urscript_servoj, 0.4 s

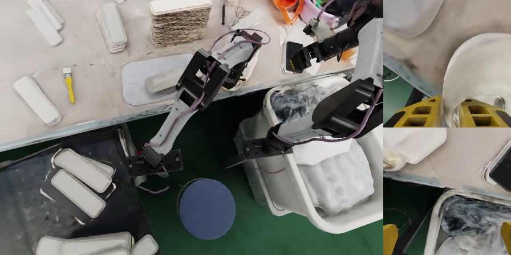R joints -32 83 85 -80 -16 -51, 261 -342 229, 31 12 -94, 34 -94 0, 93. L joints -49 134 112 -68 0 -102, 292 -115 43, -1 0 -100, 79 -61 0, 14. Camera -100 159 769, 28 -12 -95, -15 -99 8
servoj([-0.5623, 1.4547, 1.4852, -1.3931, -0.2715, -0.8829]) # right
rq_move(3) # right
servoj([-0.8637, 2.3332, 1.9463, -1.1872, 0.0054, -1.7750]) # left
rq_move(218) # left

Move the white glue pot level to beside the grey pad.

rq_move(0) # right
servoj([-0.8652, 2.2517, 2.1189, -1.3338, -0.0209, -1.7677]) # left
rq_move(255) # left
